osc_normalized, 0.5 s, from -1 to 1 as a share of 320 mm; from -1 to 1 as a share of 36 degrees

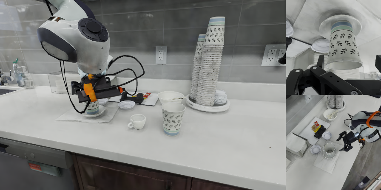R 465 -22 133, 29 65 -71, -91 42 1, 88. Camera 141 -562 343, 74 58 -35, 61 -79 -2

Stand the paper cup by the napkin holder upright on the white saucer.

[-0.001, -0.001, 0.001, 0.000, 0.000, 0.000, -1.00]
